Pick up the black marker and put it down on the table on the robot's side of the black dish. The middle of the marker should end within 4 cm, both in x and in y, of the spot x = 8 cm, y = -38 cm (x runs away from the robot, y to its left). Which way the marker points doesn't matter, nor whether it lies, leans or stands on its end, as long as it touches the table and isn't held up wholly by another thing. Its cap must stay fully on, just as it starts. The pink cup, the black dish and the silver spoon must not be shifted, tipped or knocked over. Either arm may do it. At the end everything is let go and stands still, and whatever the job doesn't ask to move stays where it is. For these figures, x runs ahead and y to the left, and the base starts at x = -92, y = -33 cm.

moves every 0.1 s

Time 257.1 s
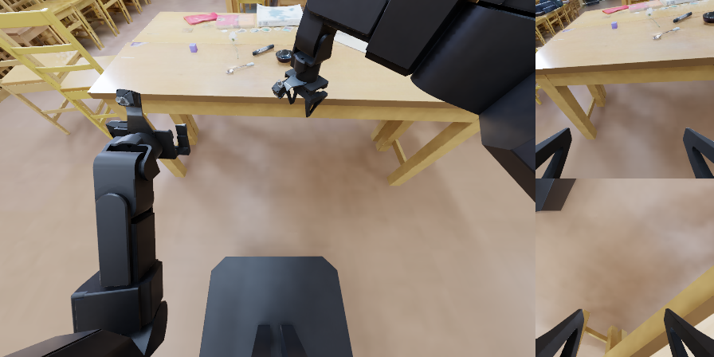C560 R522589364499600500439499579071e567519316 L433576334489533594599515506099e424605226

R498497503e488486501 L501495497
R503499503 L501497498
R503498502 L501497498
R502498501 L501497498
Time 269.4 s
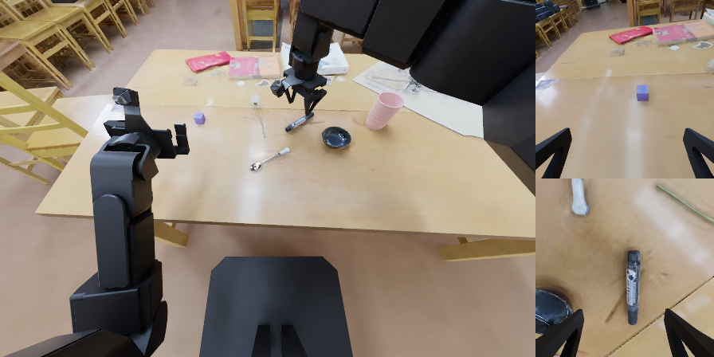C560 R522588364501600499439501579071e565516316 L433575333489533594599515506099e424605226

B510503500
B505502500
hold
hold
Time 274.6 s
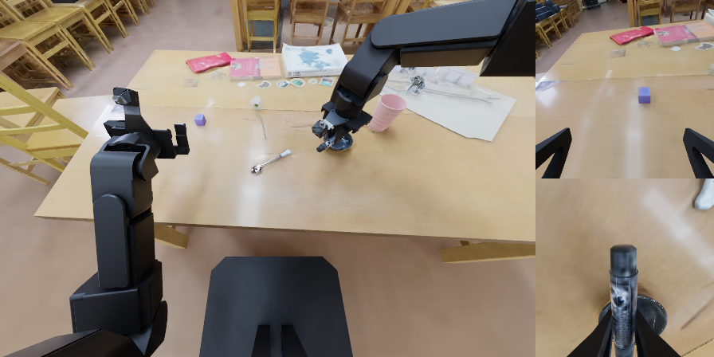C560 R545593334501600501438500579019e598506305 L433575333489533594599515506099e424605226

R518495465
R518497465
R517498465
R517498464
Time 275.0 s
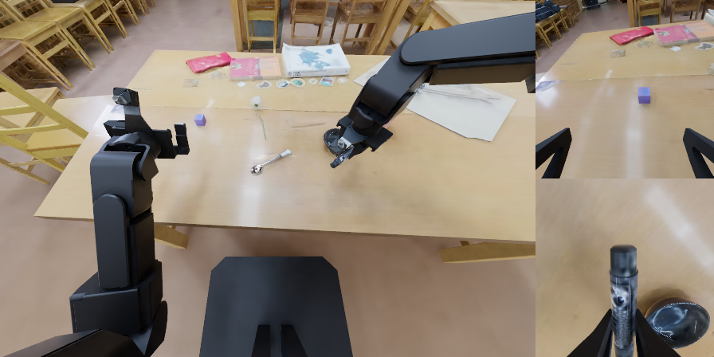C560 R552594322501600501438500579019e608506298 L433575333489533594599515506099e424605226

R513509471
R509518479
R507523485
R506521484
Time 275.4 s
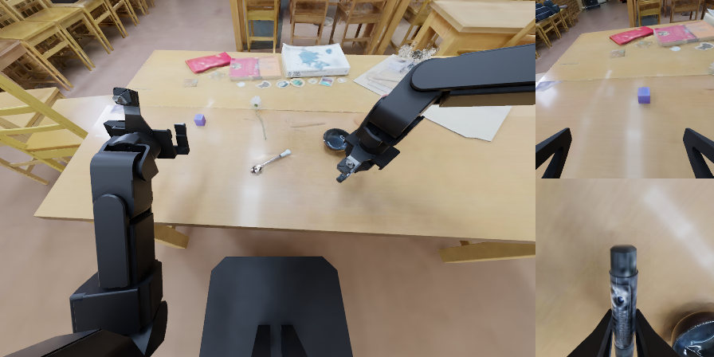C560 R556600315501600501438499578019e613509295 L433575333489533594599515506099e424605226

R504515492
R502513497
R501512498
R501511499
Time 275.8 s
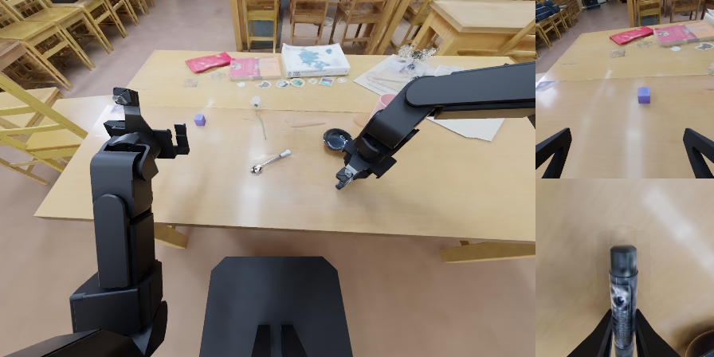C560 R556605313500600501437500578019e614513295 L433575333489533594599515506099e424605226

R501509500
R501508501
R501508502
R501509502
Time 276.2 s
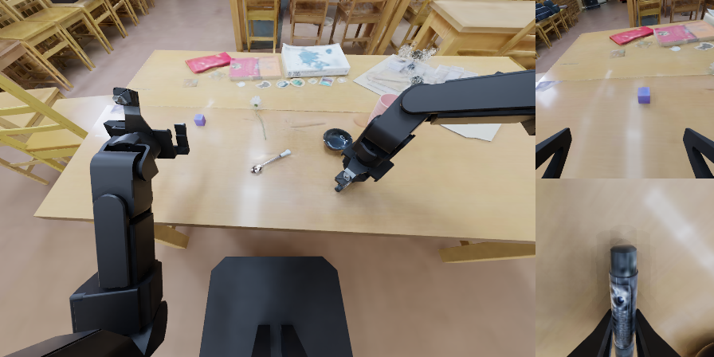C560 R557608313500600501438500578019e614515295 L433575333489533594599515506099e424605226

R501507502e501509500
R500504502
R499501503
R501500503
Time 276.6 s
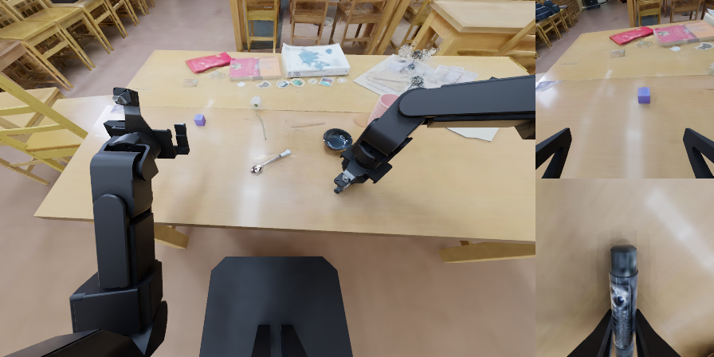C560 R557609312500600500437500578019e614517295 L433575333489533594599515506099e424605226

R501500503
R500500503
R500500503
hold
hold
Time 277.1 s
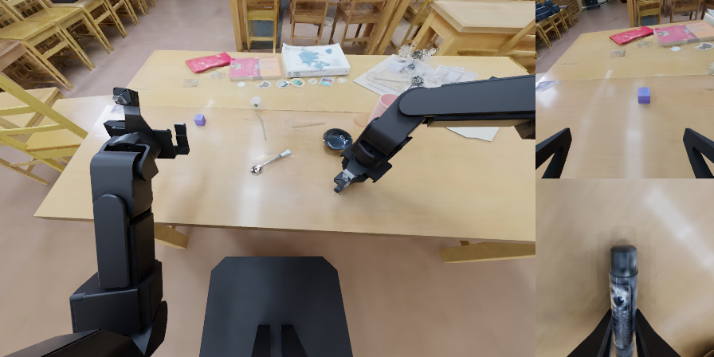C560 R557609313500600500438500578019e614517295 L433575333489533594599515506099e424605226

hold
hold
R500501500499500500527
R500500500499500500526
R500500500500500500520
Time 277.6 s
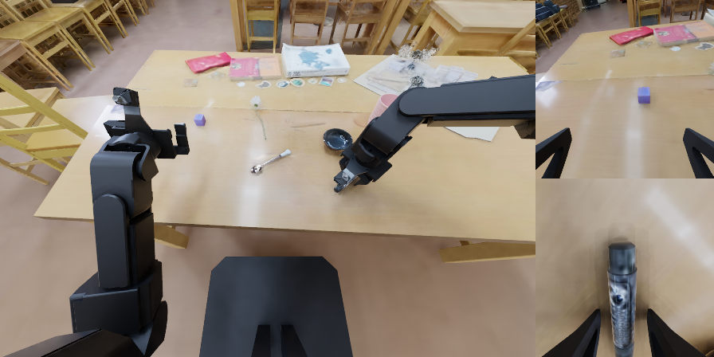C560 R557609314501600500438500579042e614517295 L433575333489533594599515506099e424605226

R498500499
R498500498
R499500499
R499500499
R499489500500499500506
R499478499500499500506
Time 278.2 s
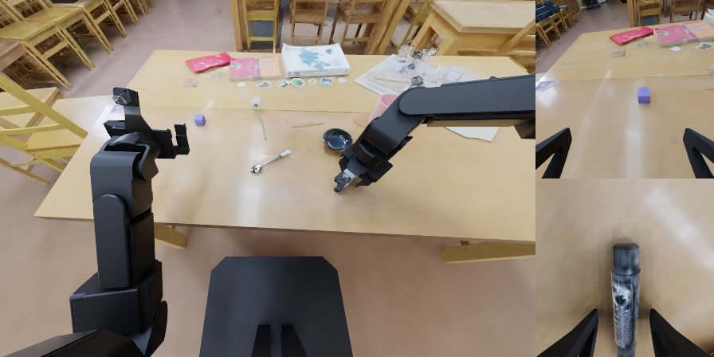C560 R557608313501600499438501578047e614516295 L433575333489533594599515506099e424605226

R498462500500500501512
R500449504502500501509
R502446504502500500514
R504447502502501500510
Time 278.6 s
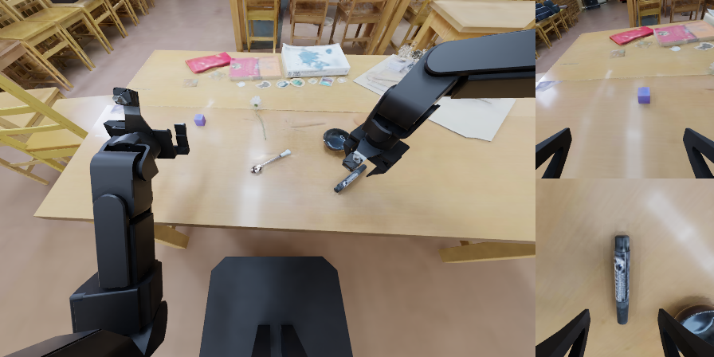C560 R555590313500600499437501578062e615505293 L433575333489533594599515506099e424605226

R504458501502501500510
R505466501501501500506
R505483499
R504492500e505499495
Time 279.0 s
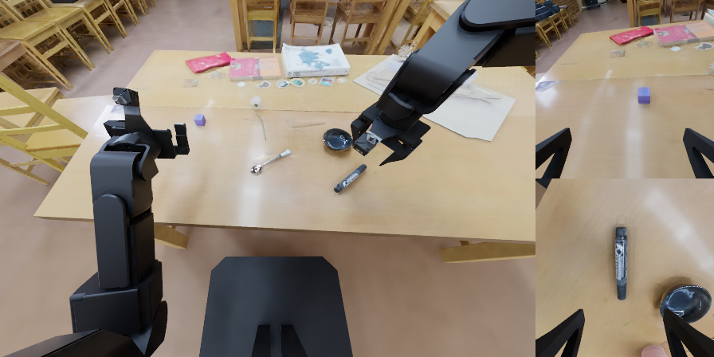C560 R556580314501600500437500578070e615497290 L433575333489533594599515506099e424605226

R504498499e505503496
R501498498
R503500498
R503500498
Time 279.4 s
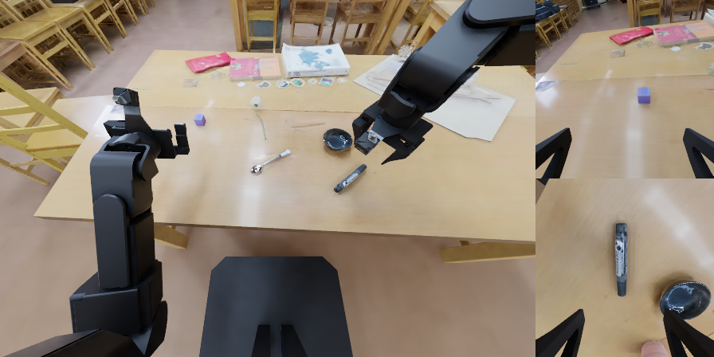C560 R557579314501600501437500578070e616497290 L433575333489533594599515506099e424605226

R502500499
hold
hold
hold
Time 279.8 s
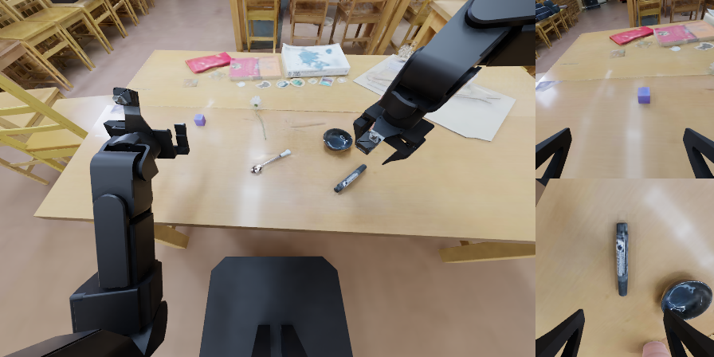C560 R557579314501600501438500578070e616497289 L433575333489533594599515506099e424605226

hold
hold
hold
hold
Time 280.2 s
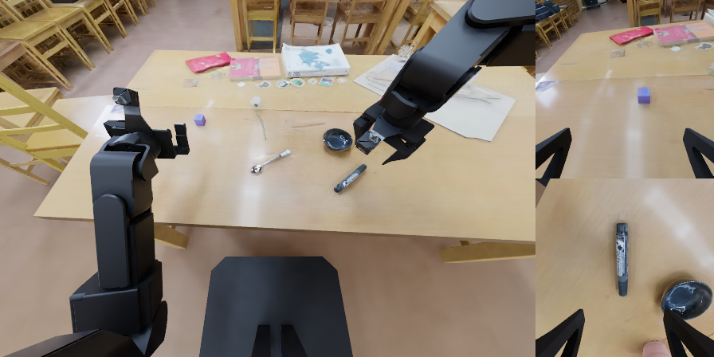C560 R557579314501600501438500578070e616497289 L433575333489533594599515506099e424605226

hold
hold
hold
hold
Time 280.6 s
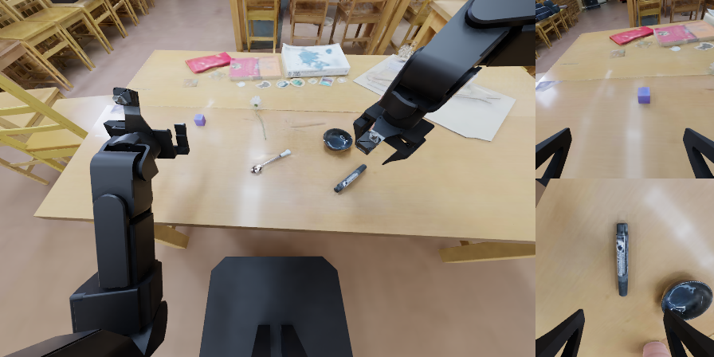C560 R557579314501600501438500578070e616497289 L433575333489533594599515506099e424605226

done
